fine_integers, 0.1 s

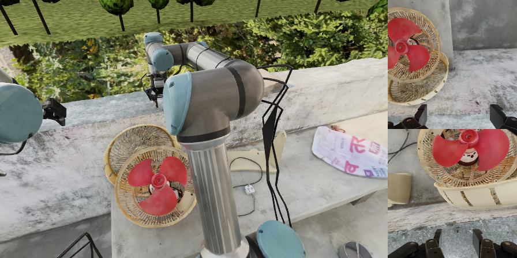R 694 -32 416, 0 -1 -100, 7 100 -1, 48. L 374 307 600, 44 0 -90, -1 100 0, 88. Camera -121 -1 937, 74 -17 -65, -23 -97 0
69439,-3218,41626,1060,31391,-113,4765,37420,30673,60013,-209,26872,-8,8760

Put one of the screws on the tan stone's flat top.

69282,-2991,40715,1061,31403,-227,2047,37421,30672,60016,-209,26872,-8,8760
